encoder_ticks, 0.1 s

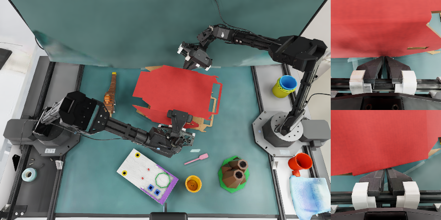R joints -47 19 5 36 61 -137, 264 -79 104, -25 48 -84, 33 86 39, 0. L joints -13 40 -8 47 66 -111, 21 -45 14, 65 -16 -74, -26 -96 -2, 0. Camera -304 -1 906, 42 1 -91, 0 -100 -1
1511,2264,2108,2455,2744,484,0,1899,2506,1963,2587,2796,780,0

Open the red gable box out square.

1519,2256,2119,2456,2739,489,0,1904,2502,1964,2580,2792,782,0
